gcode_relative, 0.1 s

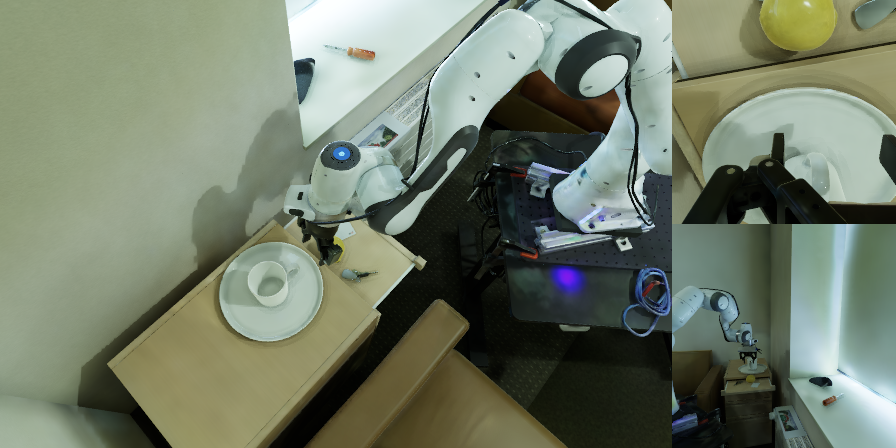R 685 209 302, 16 13 -98, -64 77 0, 70. Camera 602 620 1266, 3 -45 -89, -100 -8 0

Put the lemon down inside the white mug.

G91 G1 X-6.7 Y-9.3 Z-7.7 A-0.3 B0.5 C0.1 S78.8
